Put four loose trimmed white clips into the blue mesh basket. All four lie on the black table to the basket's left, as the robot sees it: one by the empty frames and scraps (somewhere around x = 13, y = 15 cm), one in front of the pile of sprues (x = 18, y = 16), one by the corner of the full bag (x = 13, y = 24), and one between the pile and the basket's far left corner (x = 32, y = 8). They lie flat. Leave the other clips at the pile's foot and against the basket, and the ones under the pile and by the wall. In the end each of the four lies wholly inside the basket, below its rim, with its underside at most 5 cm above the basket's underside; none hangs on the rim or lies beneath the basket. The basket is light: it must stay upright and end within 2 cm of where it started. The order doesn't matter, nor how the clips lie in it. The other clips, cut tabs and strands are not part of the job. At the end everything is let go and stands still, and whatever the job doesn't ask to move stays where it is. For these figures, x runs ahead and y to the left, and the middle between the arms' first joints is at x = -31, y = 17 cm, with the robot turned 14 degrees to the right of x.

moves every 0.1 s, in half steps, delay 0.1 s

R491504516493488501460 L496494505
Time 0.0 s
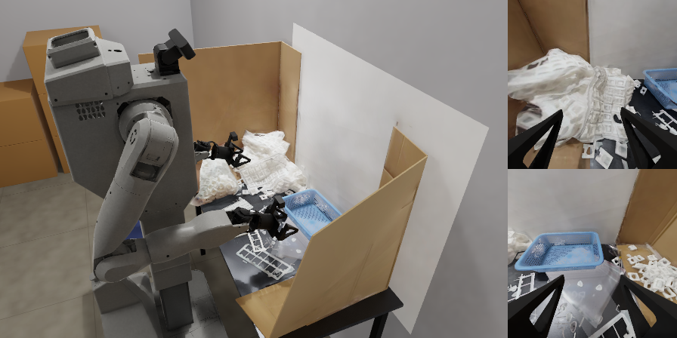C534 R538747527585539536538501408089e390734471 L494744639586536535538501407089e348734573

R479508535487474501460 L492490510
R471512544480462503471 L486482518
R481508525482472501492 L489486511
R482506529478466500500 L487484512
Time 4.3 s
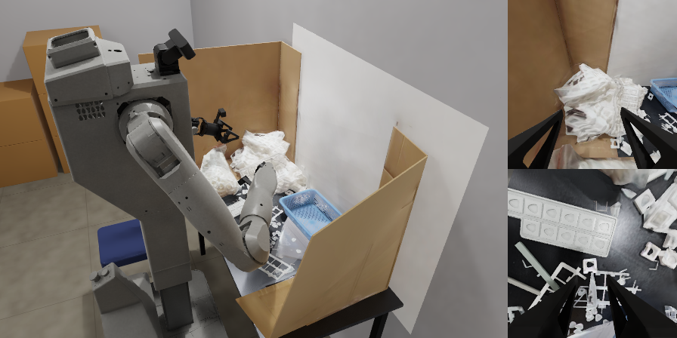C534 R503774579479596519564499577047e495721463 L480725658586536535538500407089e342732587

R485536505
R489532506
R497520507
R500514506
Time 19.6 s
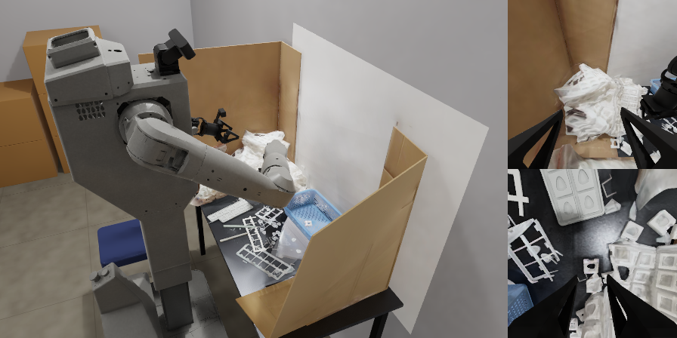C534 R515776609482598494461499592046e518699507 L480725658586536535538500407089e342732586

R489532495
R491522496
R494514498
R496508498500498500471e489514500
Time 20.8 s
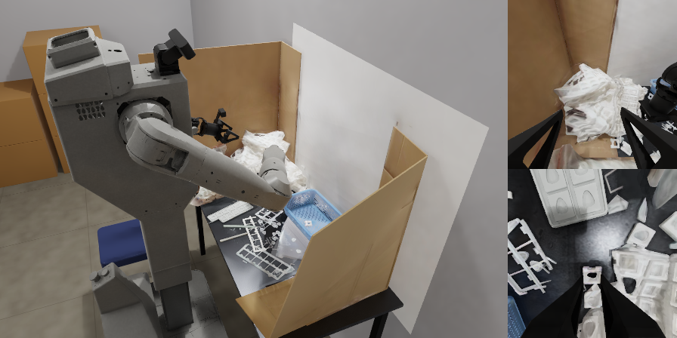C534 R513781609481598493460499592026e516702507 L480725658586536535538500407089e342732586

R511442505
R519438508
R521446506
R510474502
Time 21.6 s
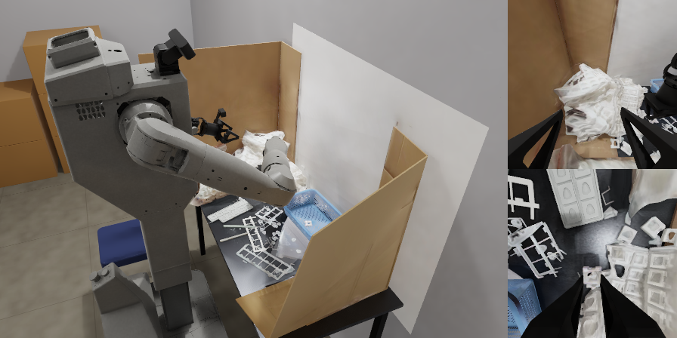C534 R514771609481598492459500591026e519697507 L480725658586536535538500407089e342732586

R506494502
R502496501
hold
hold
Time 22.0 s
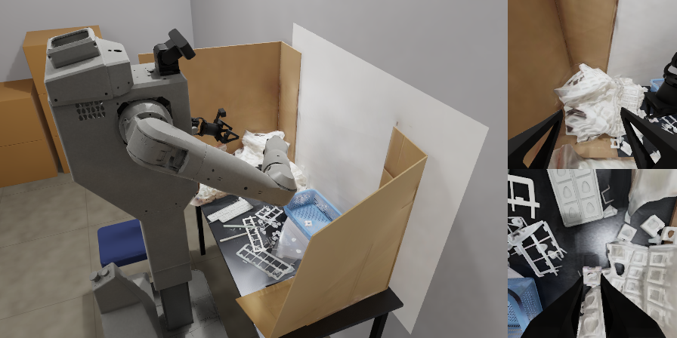C534 R515770609481598492460500592026e520697507 L480725658586536535538500407089e342732586

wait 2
R510490491
R518478483500504500490
R540460466500516500490
R556448453500526500490
R580452431499538502490e533458423
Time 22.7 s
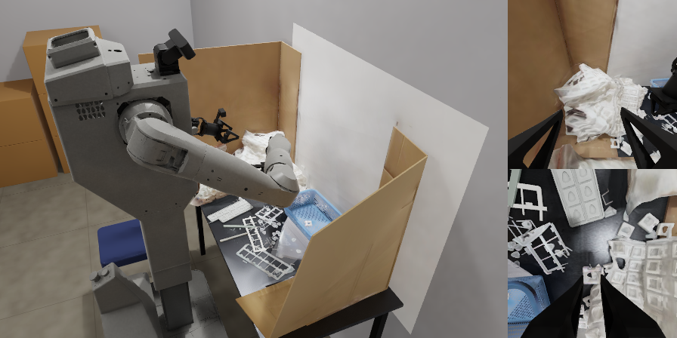C534 R518764606480598495466498594026e522694502 L480725658586536535538500407089e342732586

R593462415497544501490e530458411
R607478405498548499490
R606494403497550501490
R601506401498550504490
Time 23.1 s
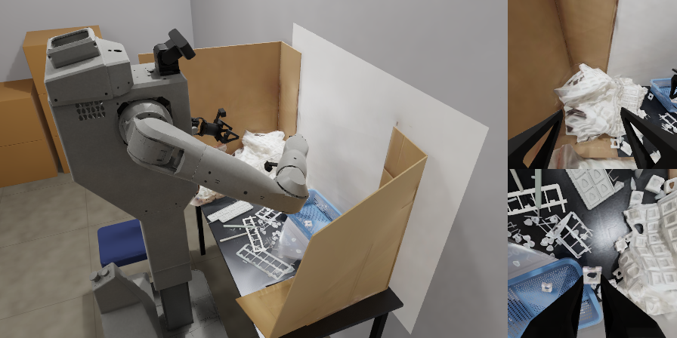C534 R536756592478598501496498600026e527688487 L480725658586536535538500407089e342732586

R596512403498548504490
R585542412497544503490
R575568422497538503490
R538590453497522503490
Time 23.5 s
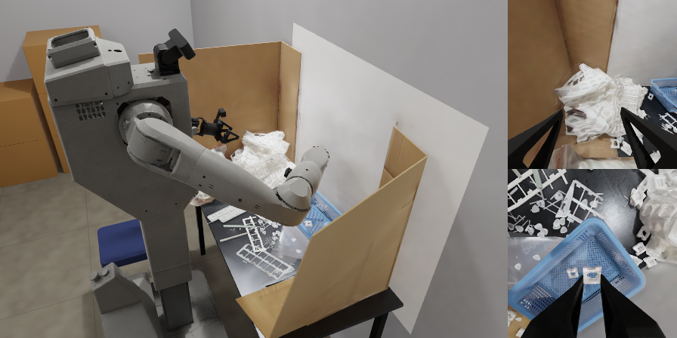C534 R556759576479597509528497596026e526687473 L480725658586536535538500407089e342732586

R502598479498508504490
R486578498
R485558505
R493530501498498499522
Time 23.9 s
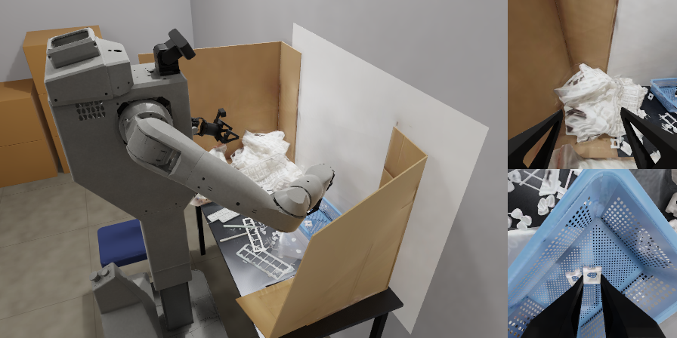C534 R558774571477597510535498594026e523692473 L480725658586536535538500407089e342732586

R498514499498498499522
R498504499500498500516
hold
hold
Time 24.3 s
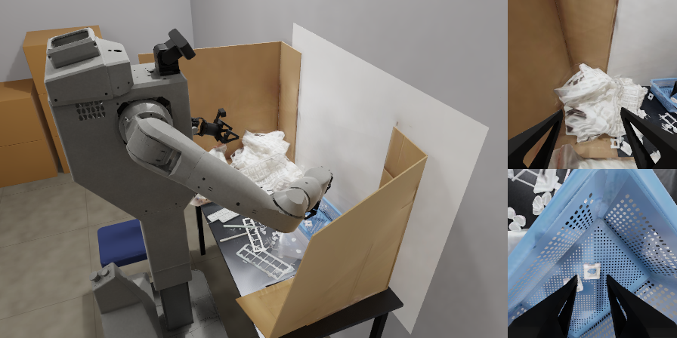C534 R558777571477597509534499594046e523693474 L480725658586536535538500407089e342732586

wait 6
R500482500
R500462500
R496428505499500502500
R500400504500498504500
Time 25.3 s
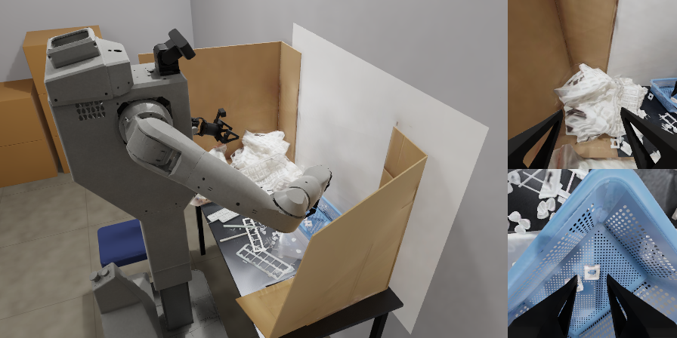C534 R556774572477597509533499594046e523692473 L480725658586536535538500407089e342732586

R464408535504492510500
R430432562505486515500
R393470582505482519500
R371494594504480521500
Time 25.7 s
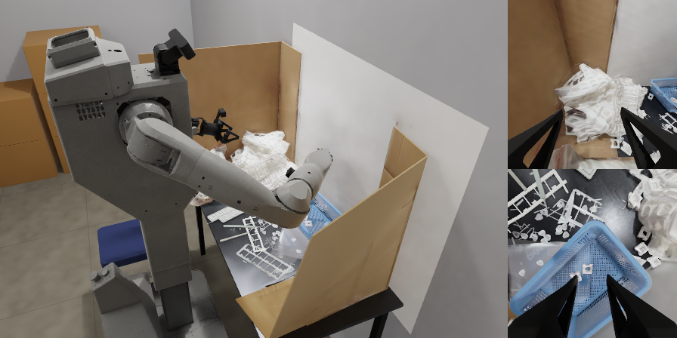C534 R553758576472595510530499595046e526688473 L480725658586536535538500407089e342732586

R369504594504480523500
R371506588504480523500
R373508591504482523500
R378512589504482523500
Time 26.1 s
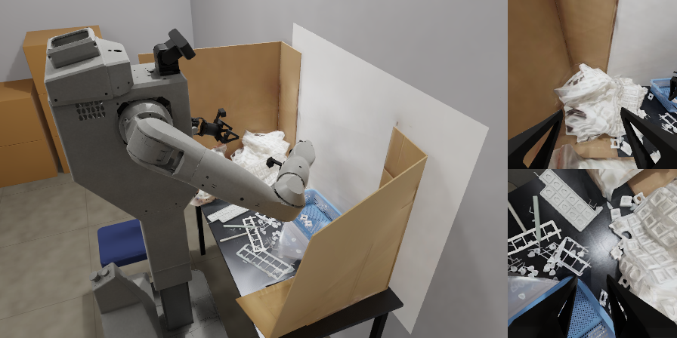C534 R526757596455589508515499599046e523694488 L480725658586536535538500407089e342732586

R379526587503482520500
R379538585502484516500e470528589
R397550568500490511500e473524573
R415552554500496504500
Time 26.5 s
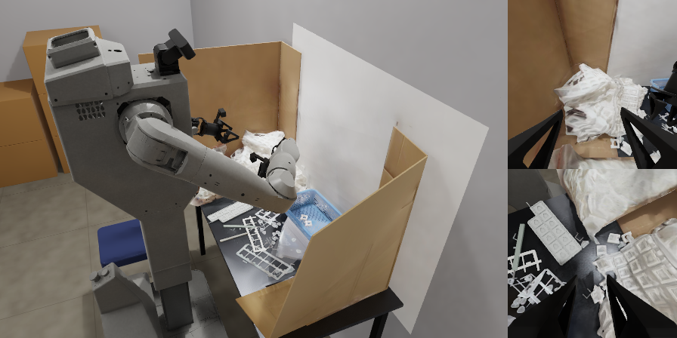C534 R504762611445583503505499600046e518699503 L480725658586536535538500407089e342732586

R449546531
R475546509
R490530498
R494514498
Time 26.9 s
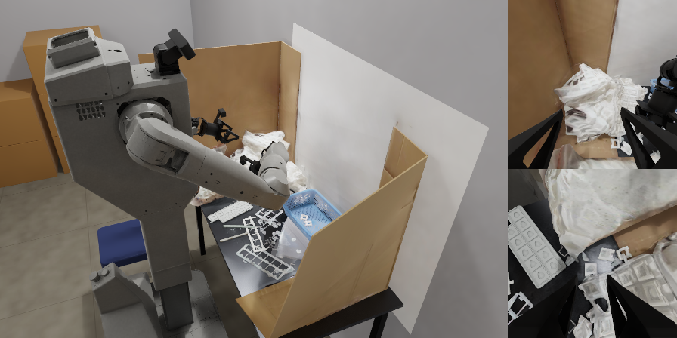C534 R495770617443582503504499600046e514703510 L480725658586536535538500407089e342732586

hold
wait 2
R497510501
R496520500500498500500
R489532500
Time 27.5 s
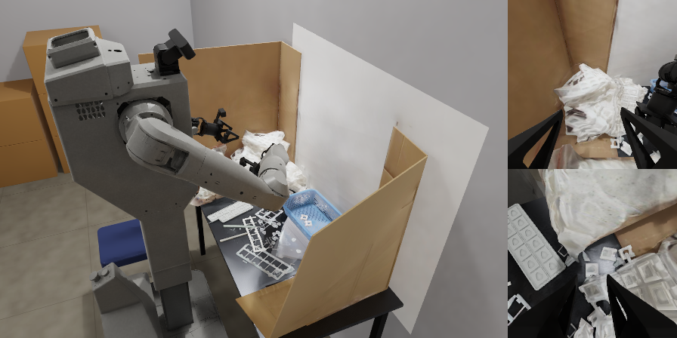C534 R495772617443582503504499600046e513704510 L480725658586536535538500407089e342732586

R483540500499496502500
R481538499
R485534500
R489522500
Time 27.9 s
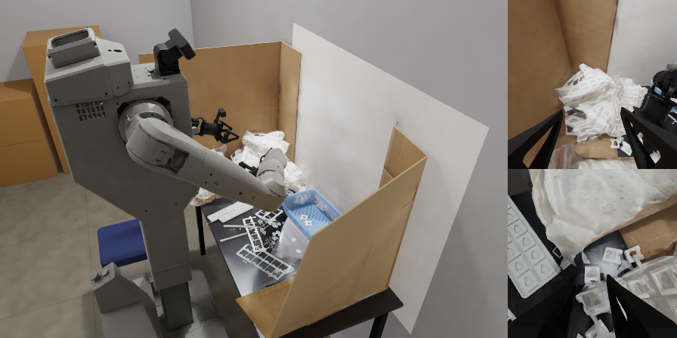C534 R493778617443582502502499600046e511706512 L480725658586536535538500407089e342732586

R494516500
R496508500500500500471
R497504501500500500471
R496502498500498500483
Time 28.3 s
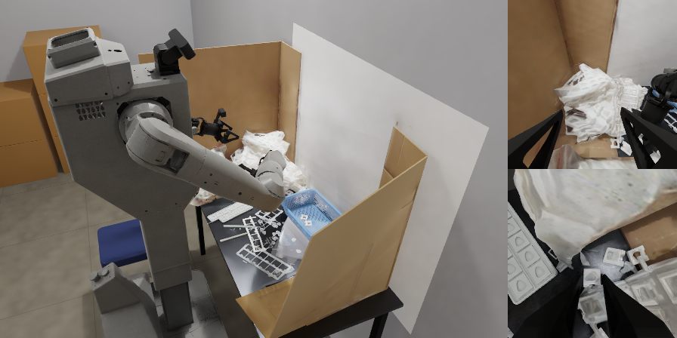C534 R492781617443582503502498600031e510707512 L480725658586536535538500407089e342732586

R497504497498498499492
R496504498500500500492
R497502501500500500492
R501492498
R503482497
R513462499
R519442501
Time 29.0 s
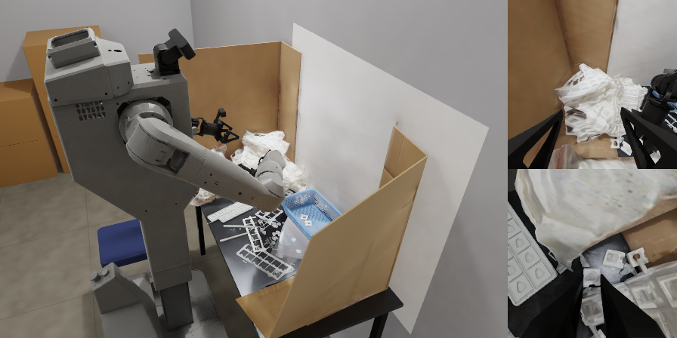C534 R491780617443582502501499600026e511706512 L480725658586536535538500407089e342732586

R528442501
R529448503
R515472500
R507488499
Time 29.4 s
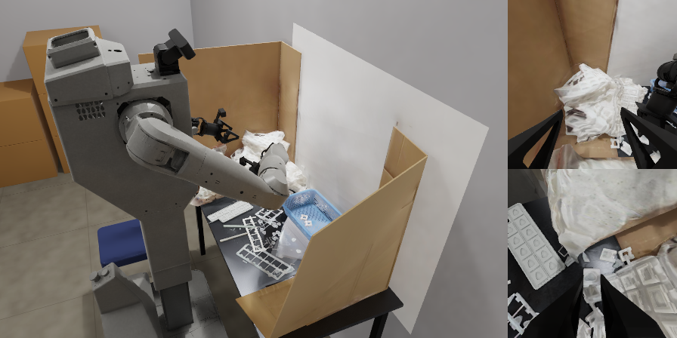C534 R495771618443582502501498600027e514703511 L480725658586536535538500407089e342732586

R503494499
R503496499
R503496499
hold
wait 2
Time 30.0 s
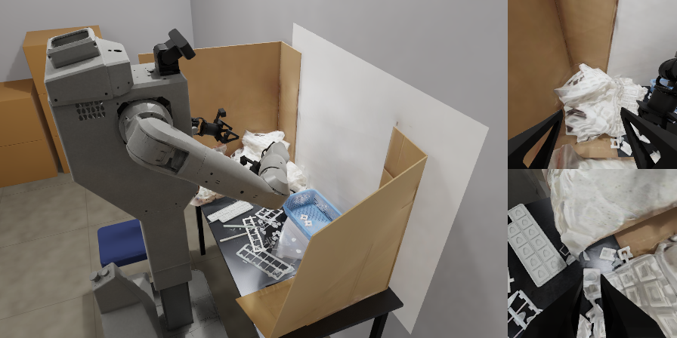C534 R495770617443582502502498600027e515703510 L480725658586536535538500407089e342732586

hold
R513492490
R526482478500502500490
R550466456498508495490
R573452443499514493490
R595446426498522488490
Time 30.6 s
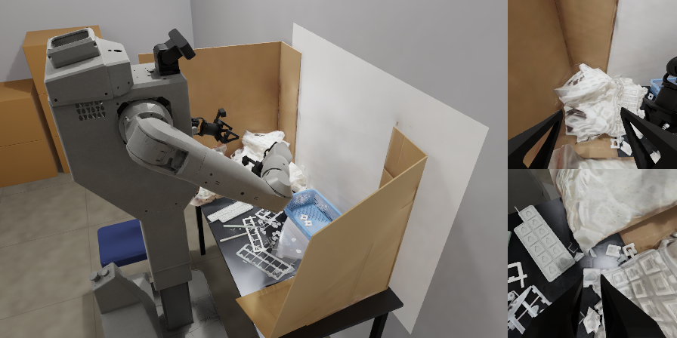C534 R499766612444583503504499600027e517701504 L480725658586536535538500407089e342732586

R608450414497528486490e542450396
R615472402495528485490e534454391
R621484398495528485490
R619496397495528485490
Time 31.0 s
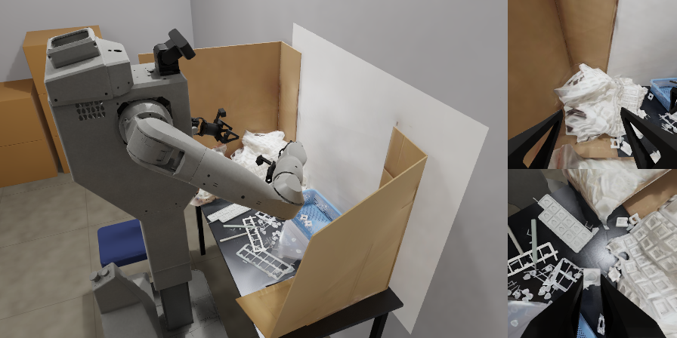C534 R519757596452587509521501598027e524693486 L480725658586536535538500407089e342732586

R615502398497530486490
R612502401497528486490
R614500400497528486490
R614500400495528485490
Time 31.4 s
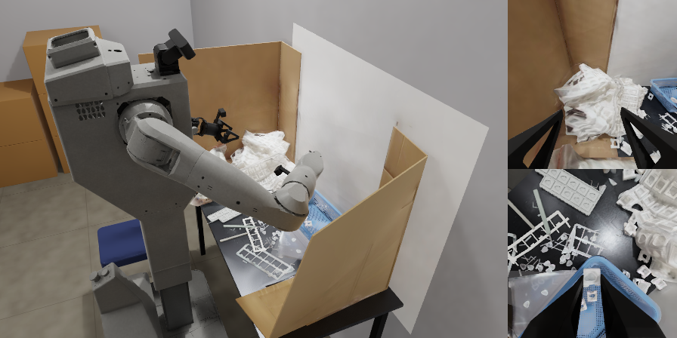C534 R540758577461591515539501592026e524688469 L480725658586536535538500407089e342732586

R616498400495528485490e488488435
R611518407496522490490e485500453
R600540413499516493490
R553584439496508498490
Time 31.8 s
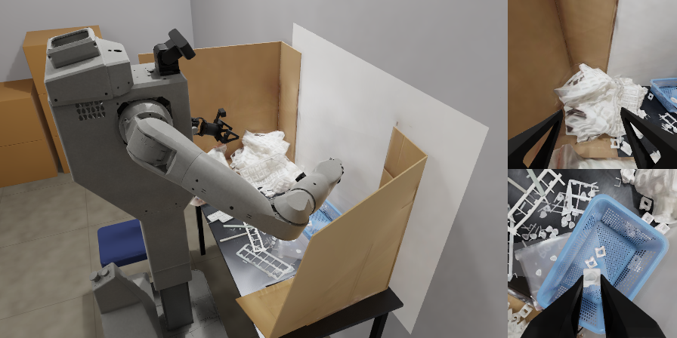C534 R563757559473594520554498584026e523686458 L480725658586536535538500407089e342732586

R516604472
R494588498
R489564511
R496530509502498501522
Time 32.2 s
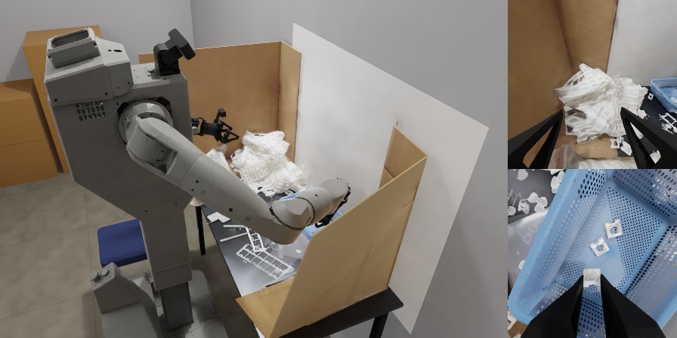C534 R567774553473594519556500583026e521690459 L480725658586536535538500407089e342732586

R503510503501500498522
R505498504501500498516
R504500502
R504498502
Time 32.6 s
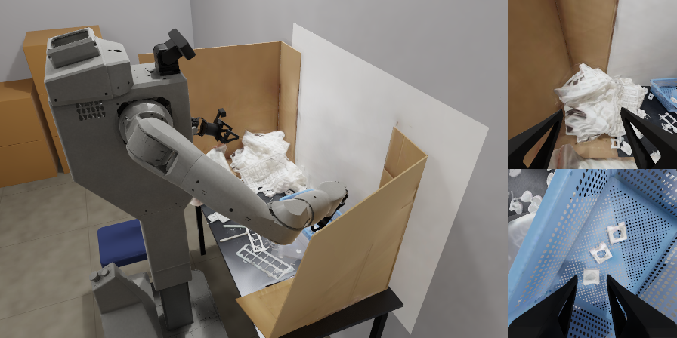C534 R566777554472594518556500583047e520691460 L480725658586536535538500407089e342732586

R504498502
R504500502
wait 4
R500480500
R500462500
R503430503501504498500
R504408506501510498500
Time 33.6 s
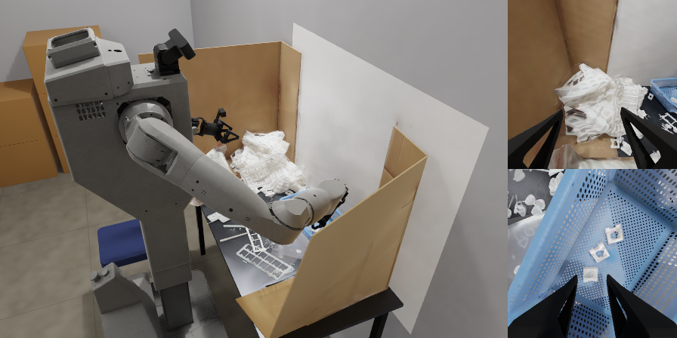C534 R566773554473595519556499583047e521690459 L480725658586536535538500407089e342732586

R491416548499524497500
R482436588497534497500
R464470626496534498500
R452490649498532499500e504540597
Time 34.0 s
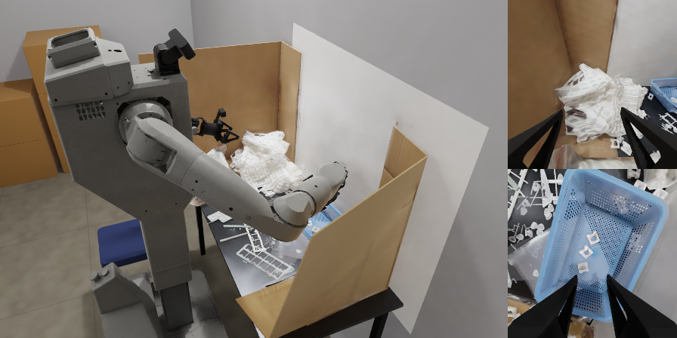C534 R567758563481596521572499570047e523687460 L480725658586536535538500407089e342732586

R454500652496534498500e498546607
R454508645496536498500
R456512640496532498500
R455516637497530501500
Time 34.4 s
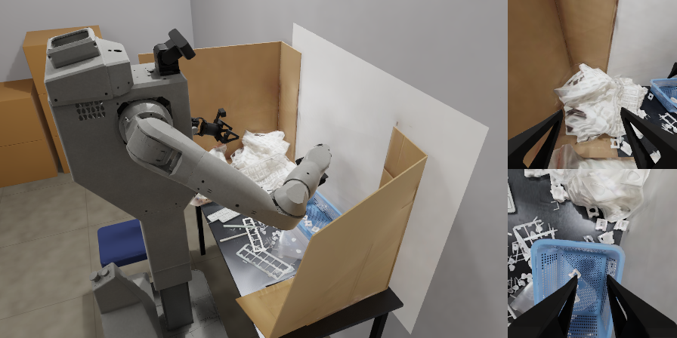C534 R560757591489597523587498549047e523693479 L480725658586536535538500407089e342732586

R463538606499518502500
R469562576
R476570538
R487566510
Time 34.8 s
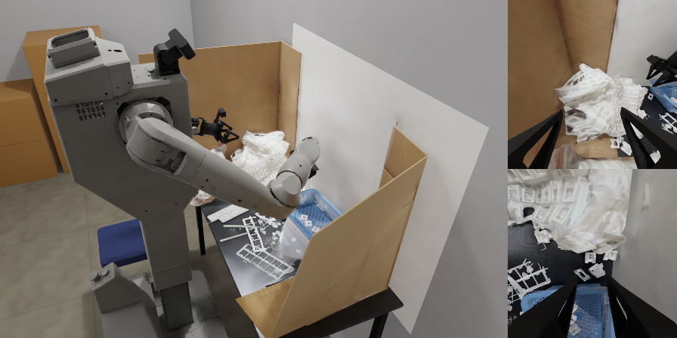C534 R555762610492596525592498540047e520699496 L480725658586536535538500407089e342732586

R491536501
R494514500
R494506500
R496504500
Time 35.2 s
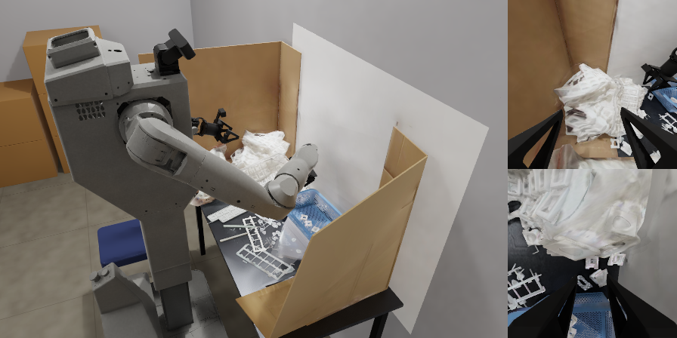C534 R554769610491597524592499539047e518701499 L480725658586536535538500407089e342732586

R496504500
R496504500
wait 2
R499512502
R498524504500502500500
R495540507498504499500
R491552507497506501500
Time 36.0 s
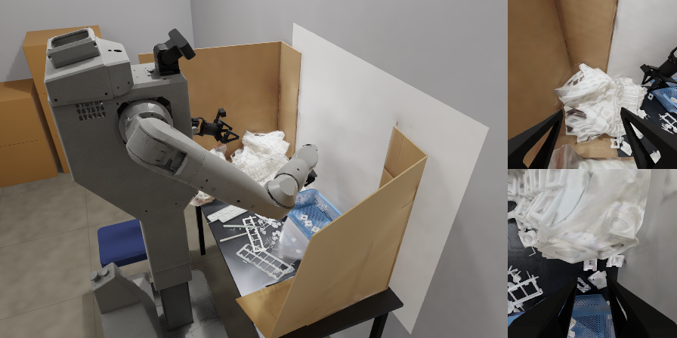C534 R555771611492597524592498539047e517702500 L480725658586536535538500407089e342732586

R489550506
R489542506
R494530504
R498520504
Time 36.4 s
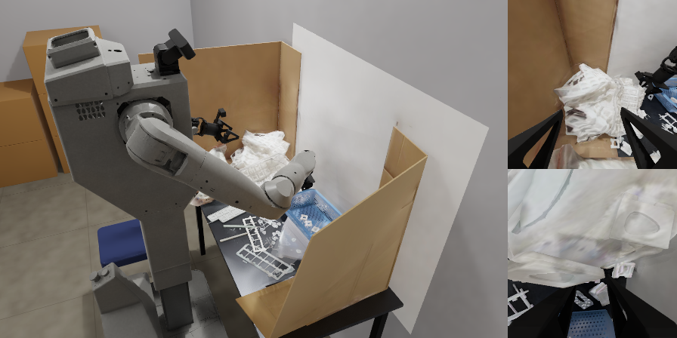C534 R553779613492597523593499537047e514705503 L480725658586536535538500407089e342732586

R497512501500500500471
R498506499500500500471
R496504498500500500483
R498504499500500500491
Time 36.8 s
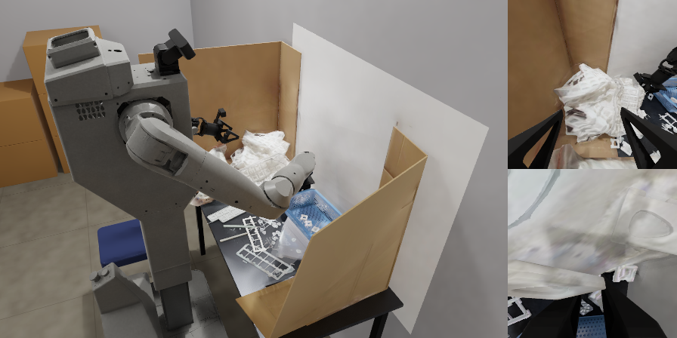C534 R553781613492597524593499536028e513706504 L480725658586536535538500407089e342732586

R499504497500500500491
R499504497500500500491
R500494496
R500484494
R502460490
R509442484
R511442483
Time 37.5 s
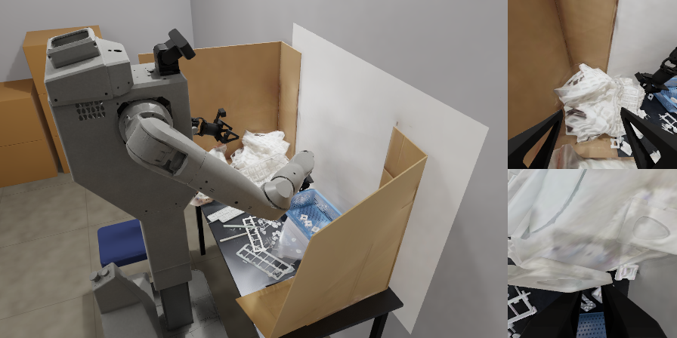C534 R552779613492597524593499537028e514706503 L480725658586536535538500407089e342732586

R517446490
R511468494
R505484498
R503494499
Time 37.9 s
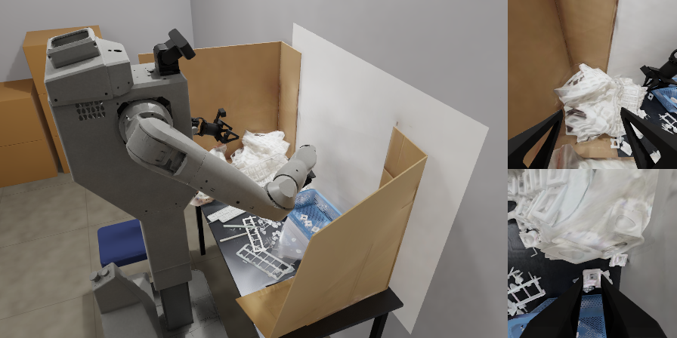C534 R553771610492597523593498537028e517702498 L480725658586536535538500407089e342732586

R503494499
R503496499
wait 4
R502480501
R500464500
R504440480
